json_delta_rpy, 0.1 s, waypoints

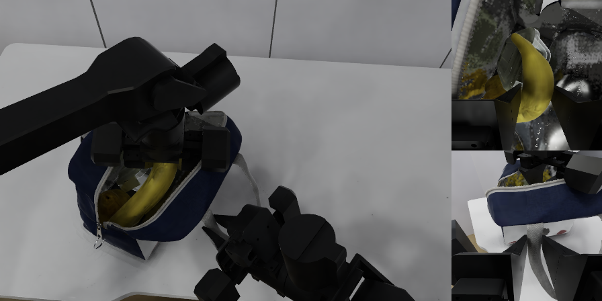R 210 -18 134, 55 76 -34, 81 -58 2, 16. L 309 66 145, 25 13 -96, 7 -99 -11, 32. Camera -32 -49 673, 57 3 -82, 6 -100 0

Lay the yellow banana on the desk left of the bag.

{"right": {"position": {"x": -0.2, "y": -1.0, "z": -2.2}, "rotation": {"roll": -0.4, "pitch": 0.0, "yaw": 0.7}, "grip": 0.00}, "left": {"position": {"x": 0.4, "y": 0.1, "z": 0.5}, "rotation": {"roll": -0.2, "pitch": -0.1, "yaw": 0.4}, "grip": 0.26}}
